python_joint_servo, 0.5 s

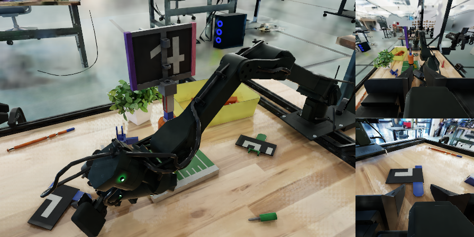R joints 8 152 113 -2 43 30, 27 176 20, 60 63 -50, 74 -67 3, 53. L joints -2 7 25 -32 -3 0, 0 252 255, 1 -97 -23, -100 -1 0, 20. Camera -391 168 452, 75 -37 -55, -45 -89 0
right.servo_j([0.141, 2.659, 1.964, -0.034, 0.750, 0.515])
right.gripper.move(0.053)
left.servo_j([-0.041, 0.122, 0.445, -0.558, -0.049, -0.007])
left.gripper.move(0.020)

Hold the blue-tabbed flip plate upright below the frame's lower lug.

right.servo_j([0.131, 2.687, 1.999, -0.033, 0.740, 0.493])
left.gripper.move(0.021)
